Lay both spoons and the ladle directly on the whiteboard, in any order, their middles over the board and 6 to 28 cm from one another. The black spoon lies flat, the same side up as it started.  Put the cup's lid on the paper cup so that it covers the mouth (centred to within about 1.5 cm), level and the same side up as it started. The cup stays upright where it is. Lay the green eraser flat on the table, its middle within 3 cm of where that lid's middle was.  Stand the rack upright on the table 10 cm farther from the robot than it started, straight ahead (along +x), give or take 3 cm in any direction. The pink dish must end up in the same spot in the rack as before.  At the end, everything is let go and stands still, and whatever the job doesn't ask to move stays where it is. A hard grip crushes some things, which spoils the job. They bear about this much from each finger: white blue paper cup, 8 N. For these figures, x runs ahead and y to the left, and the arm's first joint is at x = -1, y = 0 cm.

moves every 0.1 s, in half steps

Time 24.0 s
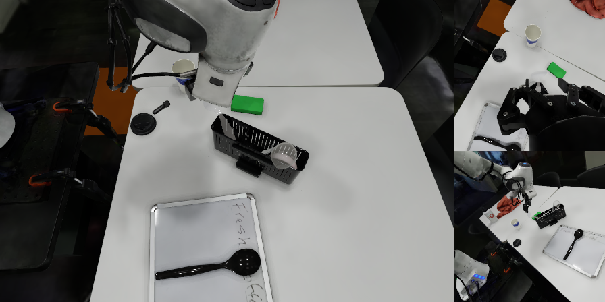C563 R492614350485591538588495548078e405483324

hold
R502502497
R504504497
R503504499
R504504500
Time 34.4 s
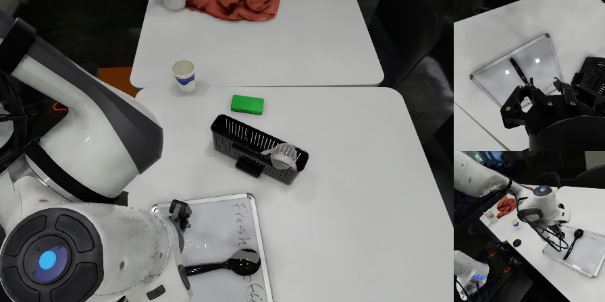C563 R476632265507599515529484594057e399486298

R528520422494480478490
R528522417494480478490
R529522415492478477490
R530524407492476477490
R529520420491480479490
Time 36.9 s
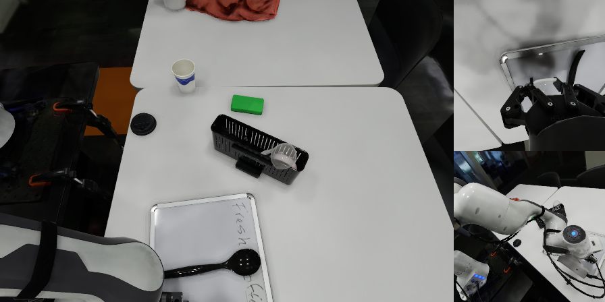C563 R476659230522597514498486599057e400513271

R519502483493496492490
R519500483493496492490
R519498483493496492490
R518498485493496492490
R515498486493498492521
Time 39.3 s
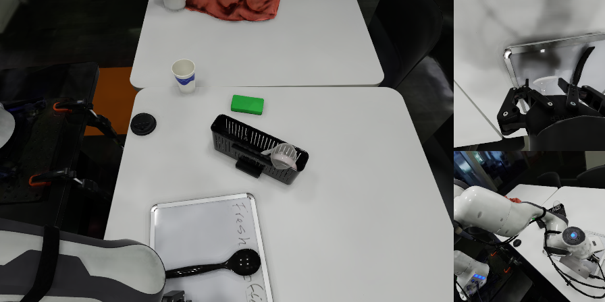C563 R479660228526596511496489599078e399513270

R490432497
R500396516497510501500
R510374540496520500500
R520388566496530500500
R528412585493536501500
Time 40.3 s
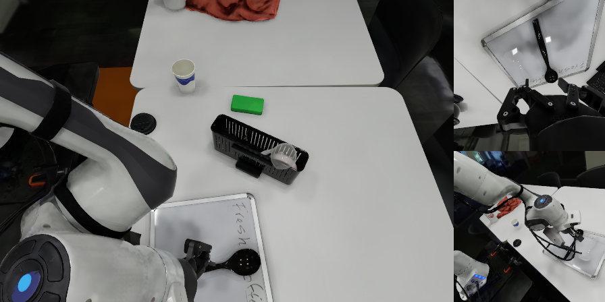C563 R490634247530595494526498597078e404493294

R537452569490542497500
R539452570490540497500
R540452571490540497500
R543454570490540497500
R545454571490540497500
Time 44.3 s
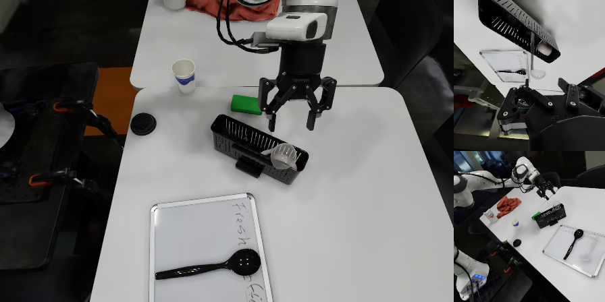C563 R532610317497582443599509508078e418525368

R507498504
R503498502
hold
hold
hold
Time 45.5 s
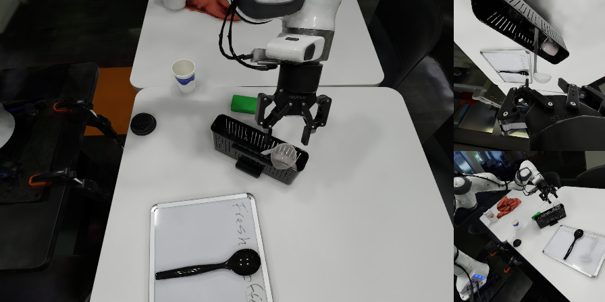C563 R530617311493581442599513505078e420529366

R501532478
R503524483
R503520486
R505520487
R504520489
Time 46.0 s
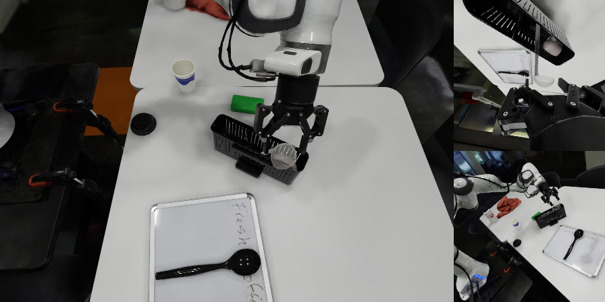C563 R530620309492581442599513505078e421531365

R505520487
R503520486
R504516489
R504512493
R505508496
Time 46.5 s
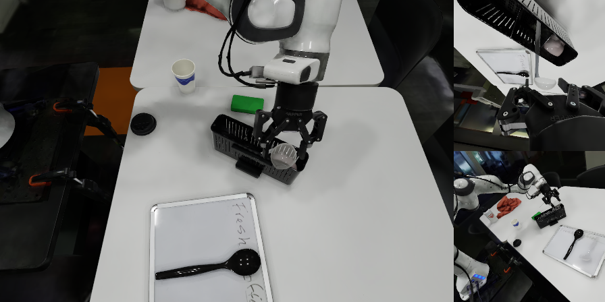C563 R530623307492581441599513505078e421532364

R505506498
R505504498
R503504499
R500502500502500497460
R496502503503500499460
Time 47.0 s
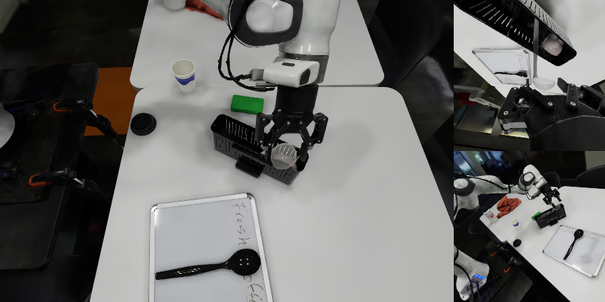C563 R531623306495581441599511506070e421532364

R497500505503500499460
R496498507502500501460
R496496507502500501460
R496496507502500501460
R497496505502500501460
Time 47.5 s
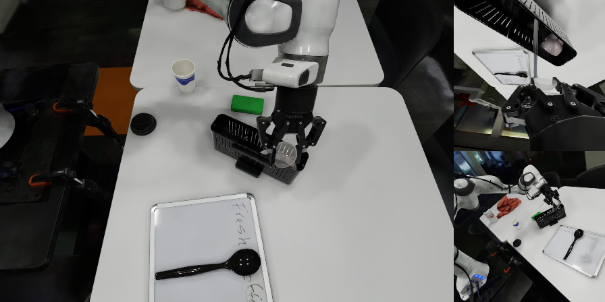C563 R531624306495581442599511506053e421532364

R498496503502500501460
R497496501
hold
hold
hold
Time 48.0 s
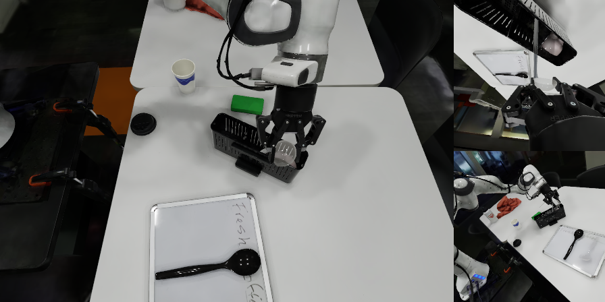C563 R530624307495582442599511506053e421531365

hold
hold
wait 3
R496468495
R492436493
R485392489
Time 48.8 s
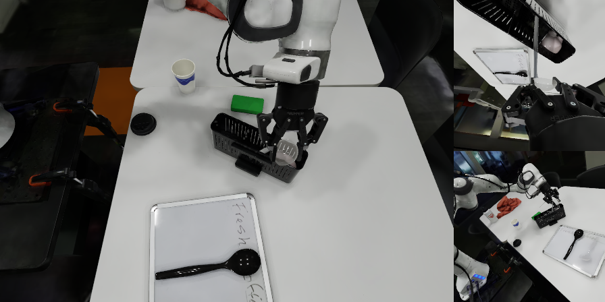C563 R531619306495582443599510507053e420528365

R478358490
R471338491
R468334491
R464370487502490508490
R461408480507480516490
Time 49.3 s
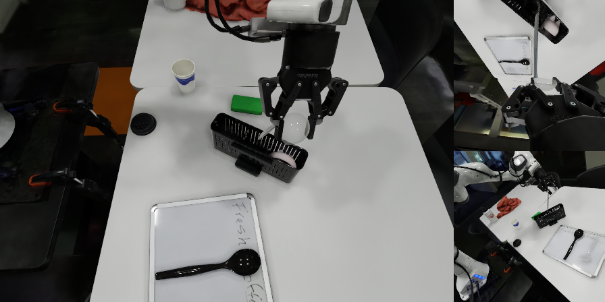C563 R528592305496583444599511510053e415513365

R460472473511470522490
R462516469513464526490
R471546470516458525490
R482560471517454523490
R487560470517454523490
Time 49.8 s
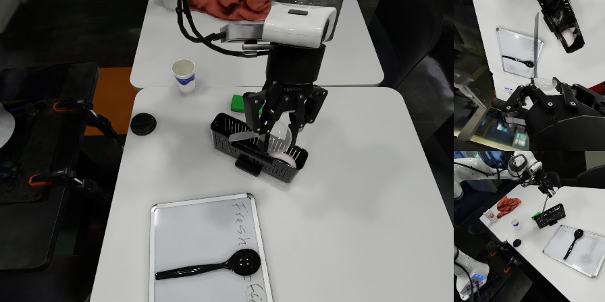C563 R520597300493587452590526535053e413506362

R488556468518454521490
R491550467518454521490
R491548467518454521490
R491548467518454521490
R492548466519454520490
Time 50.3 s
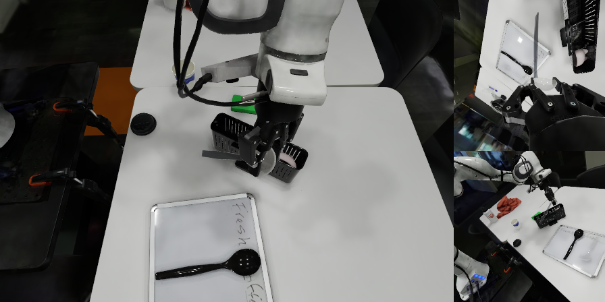C563 R516608296490592462571534562053e415504355

R492550466519456520490
R491550463518456521490
R492552461518456521490
R493552459518456521490
R496552459516456520490
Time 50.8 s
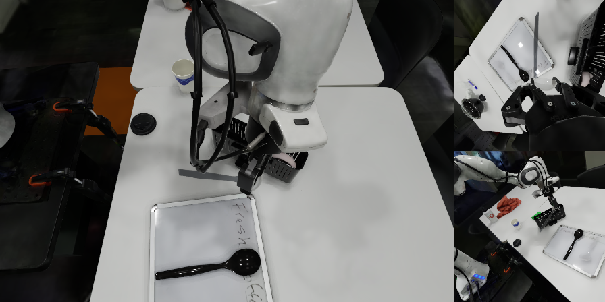C563 R511620292484595472544532584053e419504346

R497552457516456520490
R498554455515456522490
R499558453514456524490
R495562451513456526490
R494566449513456526490
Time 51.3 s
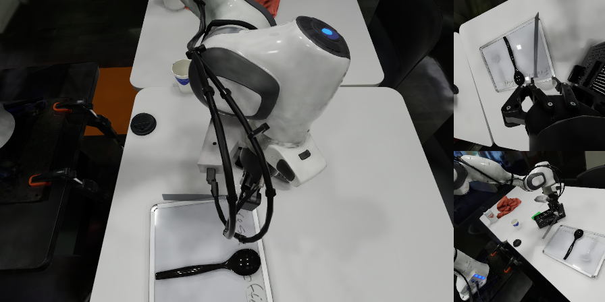C563 R507629289478595479512524596053e422508337

R494570449512458527490
R493572448512458527490
R498582451510464524490
R500586454507472520490
R505584459503480515490
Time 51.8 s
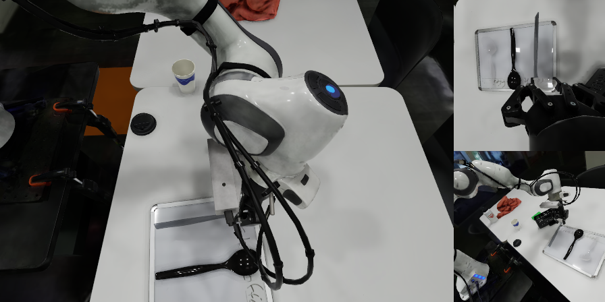C563 R503641284470594483485513598053e426516331

R508576465499488511490
R510566469497496505490
R511554472495500504490
R513546473495502502490
R511536472495502502490
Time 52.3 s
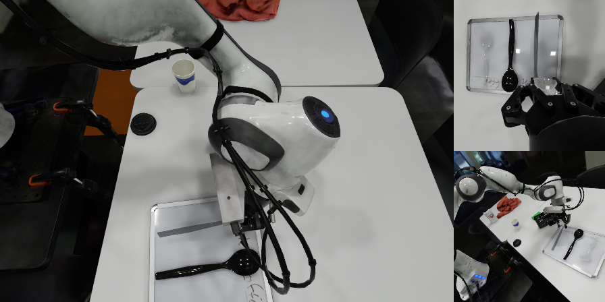C563 R503650284467593483480511597053e429524328

R510534474495502502490
R510532474495502502490
R509534473495502502490
R509536473495504502490
R507534472493504501490
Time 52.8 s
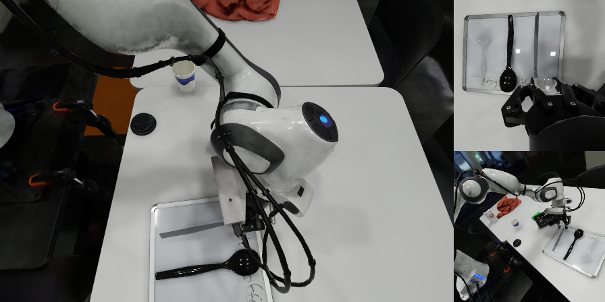C563 R504653284467593483480511597053e429526328

R506528473494504499490
R508522474494504499490
R509518475494504499490
R510518474494504499490
R509518473494504499490
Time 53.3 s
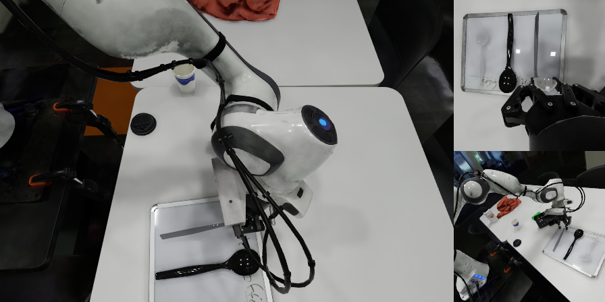C563 R504655283467593482479511597053e430528327

R507518476494504499490
R505514482496504500526
R505508491497504498526
R504502500498502499526
R503496504500500500519
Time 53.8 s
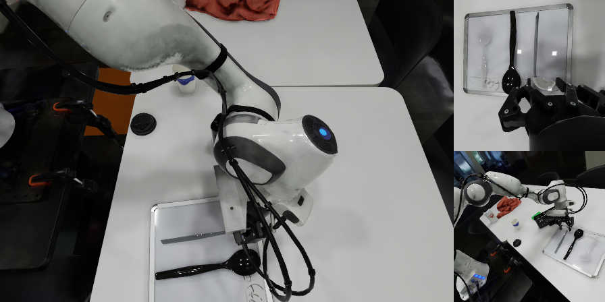C563 R505657280467592481481513597074e430531326

R500496504500500500509
R498496503
R495496502
R495498502
R495498502
R495498502
R495498502
R495498502
R495498502
R495498502
R495496502
R497496501
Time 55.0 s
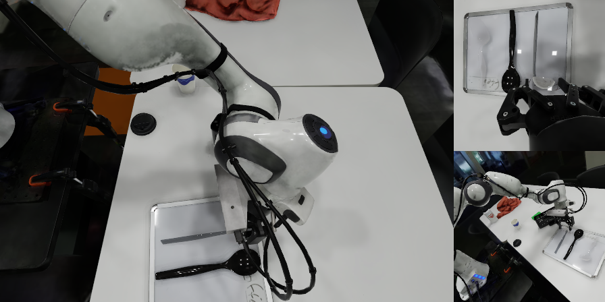C563 R505657280467592481481513597078e430531326

R497496501
R497496501
R497496501
R497496501
R499496502
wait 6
R506468501
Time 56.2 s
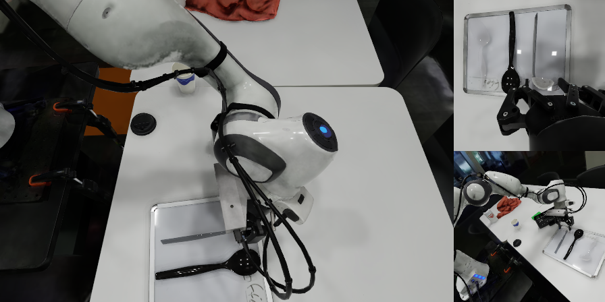C563 R504656281467592481481513597078e430529326

R511436504
R519402527499506493500
R525380549502514485500
R523394570501524478500
R515416584502530471500
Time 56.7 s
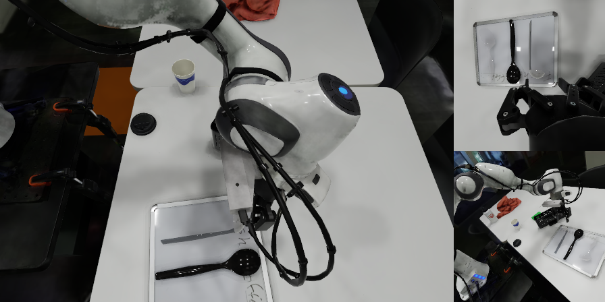C563 R510640287472594483488515598078e427519329

R509450574503528474500
R507466573503528470500
R510470572504532468500
R512474560503528470500
R515466563503530470510
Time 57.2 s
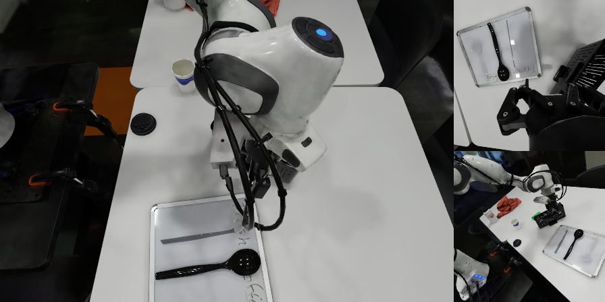C563 R512632301485598487506514599079e422506335

R519460568503532467510
R518462558502528469508
R518460565503530467500
R519458568504532465500
R519462556503530470500
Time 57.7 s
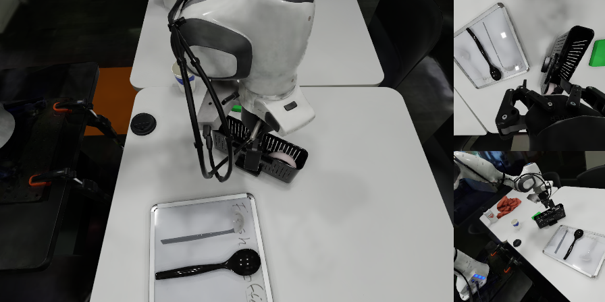C563 R515626315500599489524510596088e416498341

R520462562503530467500
R524464567502534464500
R521472553502528469500
R517508547503524474500
R517540535502522476500
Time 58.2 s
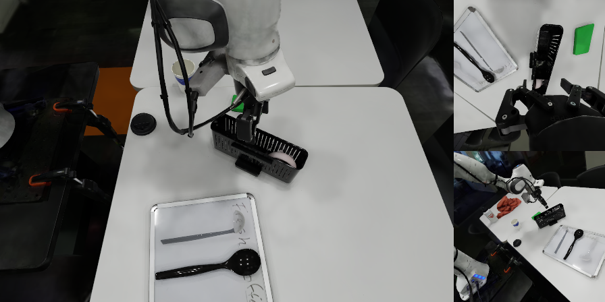C563 R517622327514598489540504592088e411494348

R519552520502518480500
R524564507502514485500
R529566498500510488500
R533562491500506491500
R536554488500504491500
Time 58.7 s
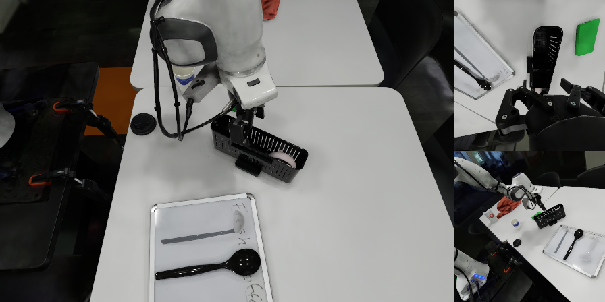C563 R516632330518598488545503589088e413498350

R541546489502504492500
R543532490502504492500
R543528490502504492500
R542526491502504492500
R541526493502504492500
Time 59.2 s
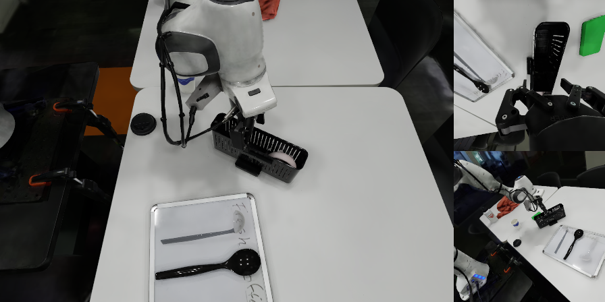C563 R516637329517598488545503589088e416501350

R541528493502504492500
R539530492503502490500
R539528492503502490500
R537522491502502492500
R535516490502502492500
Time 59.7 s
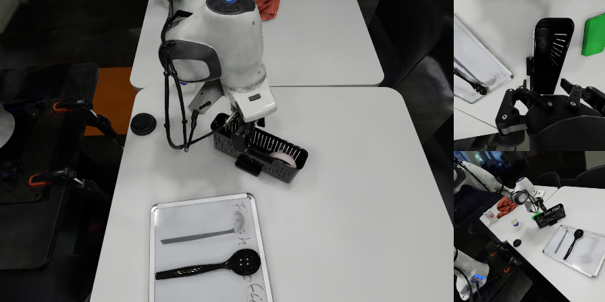C563 R517640329518598488545503589088e417504350

R536510493502502492500
R533508494502502492500
R533508494502502492500
R527510492501502494500
R519510495
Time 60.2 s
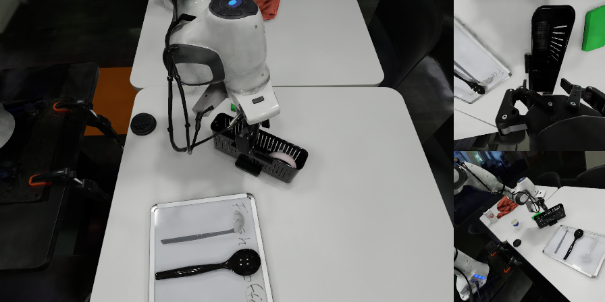C563 R521641328521597489547500588088e418505349

R511508497
R504502500
hold
R498496503
R496496503
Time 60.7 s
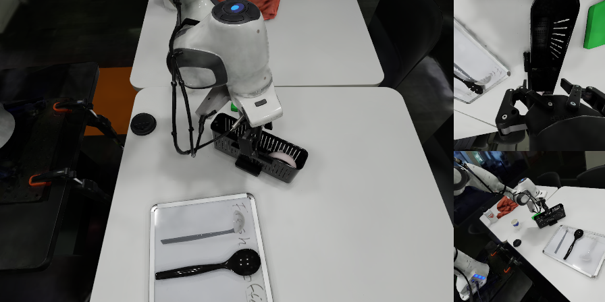C563 R522642328522597489547500588088e419507349

R495496502
R495496502
R495496502
R495496502
R495496502
R495496502
R495496502
R495496502
R495496502
R493498501
R493498501
R496500500
hold
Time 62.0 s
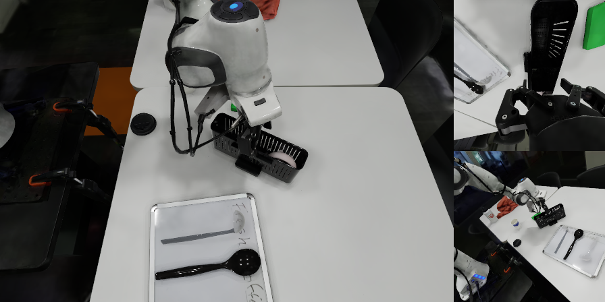C563 R522642328521597489547500588088e419507349

hold
hold
hold
R501500498500500500460
R501500498500500500460
R501500498500500500460
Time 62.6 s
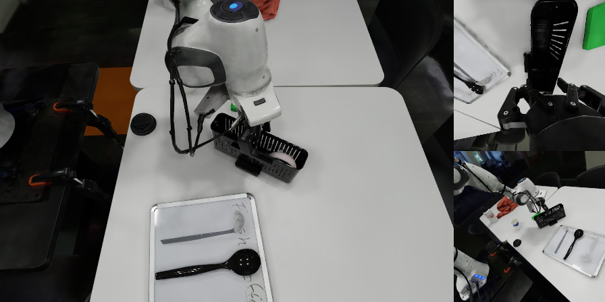C563 R521642328521597489547500588070e419506349

R501500498500500500460
R501500498500500500460
R500500500500500500460
R500500500500500500460
R500500500500500500460
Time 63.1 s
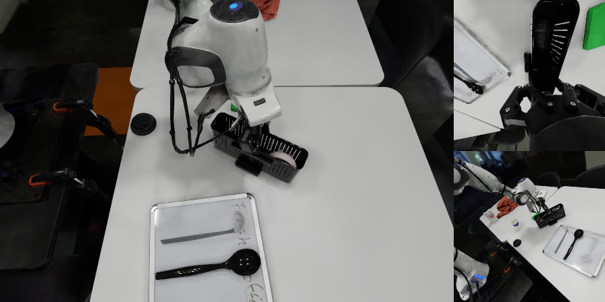C563 R521642328521597489547500588061e419506349

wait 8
R504478500
R507458499
R530448501
R551444499
R576454499
R593468497
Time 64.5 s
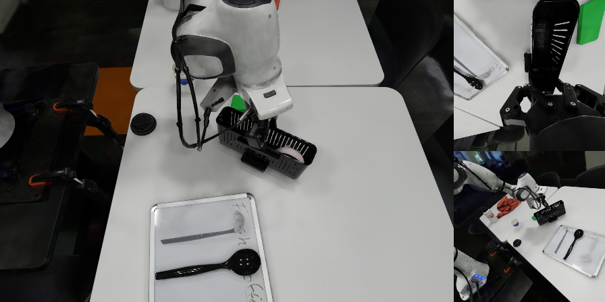C563 R526635329521597490547499589061e419506349

R606484495
R612500489
R590510487
R586516486
R579520490
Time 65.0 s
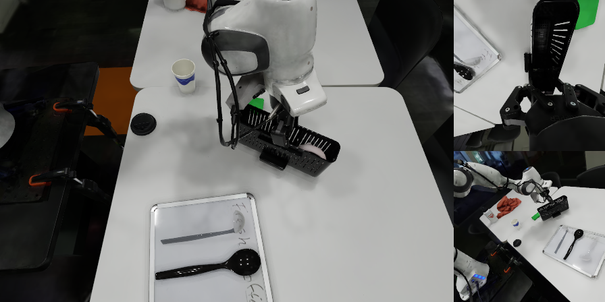C563 R539633329521597491545499589061e423513347

R575516494
R565522495
R554526494
R542528494
R535526495
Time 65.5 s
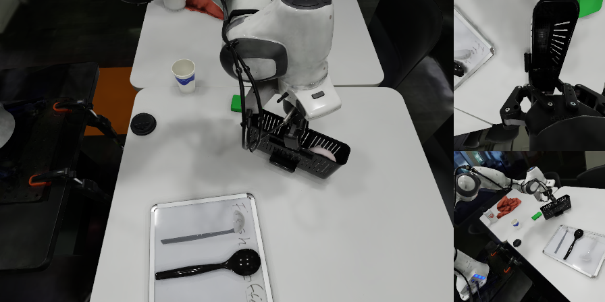C563 R546637328521597490545499589061e426522345

R528524495
R525522496
R521520496
R520518497
R518514496
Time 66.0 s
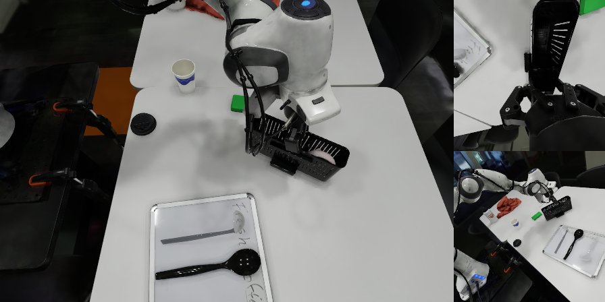C563 R547641328521597490545500589061e427525345

R520508497
R518504496
R518502496
R518502496
R517502498
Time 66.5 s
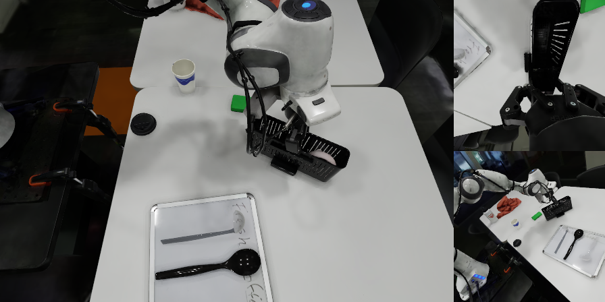C563 R548641328521597489545500589061e427526344

R515502497500504500527
R510502499500502500527
R505502498500500500527
R499504502499500502520
R494510503499500502510
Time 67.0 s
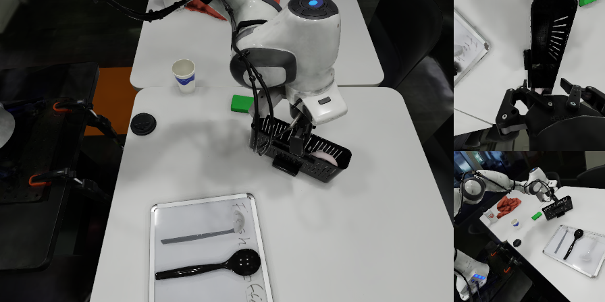C563 R550640328522597489547500589087e428528343

R492512502
R493510501
R496504500
hold
hold
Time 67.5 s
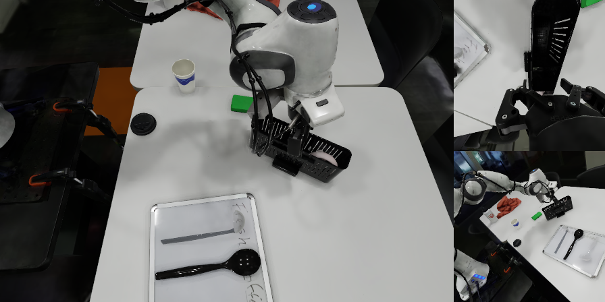C563 R549642328521597489547500589088e428529343

R499496502
R499496502
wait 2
R498496499
R499496497
R499496497
R499496497
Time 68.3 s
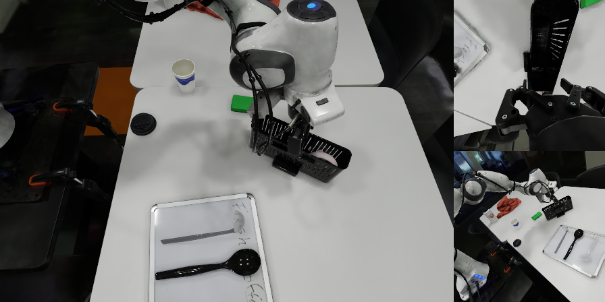C563 R549642328521597489546500589088e428529343

R498498499
R497498498
hold
R496500500
hold
hold
